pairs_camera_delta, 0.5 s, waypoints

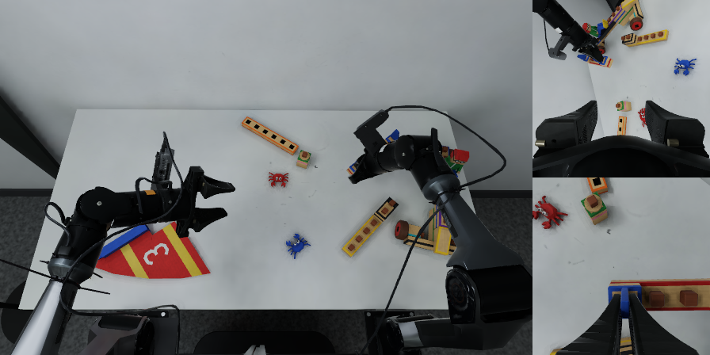R 231 -31 818, -20 8 98, 79 -58 21, 5. L -83 43 643, 80 -4 60, -29 85 45, 53. Camera 884, 1 -42 -91

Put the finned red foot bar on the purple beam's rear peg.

R: position x=+100 y=-19 z=-55 rotation rx=+2.9 ry=+9.8 rz=+25.7 grip=-5 | L: position x=+0 y=+0 z=+0 rotation rx=+0.0 ry=+0.0 rz=+0.1 grip=-1
